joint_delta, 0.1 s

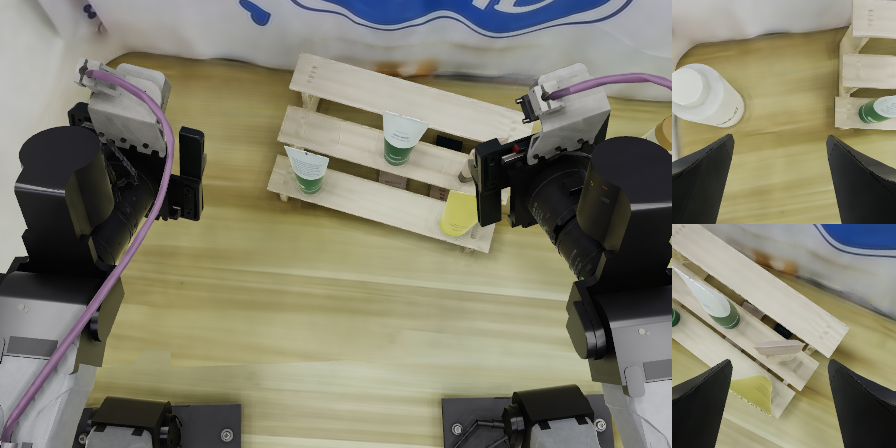R joints 6 52 54 -33 -10 -6, 285 -173 236, 82 26 -51, 31 -95 0, 72. L joints -7 57 53 -30 8 5, 303 175 217, 80 -23 -55, -27 -96 0, 70. Camera 80 6 905, 20 -1 -98, -3 -100 0

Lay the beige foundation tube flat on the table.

R500500500500500500499 L507497509489516508501
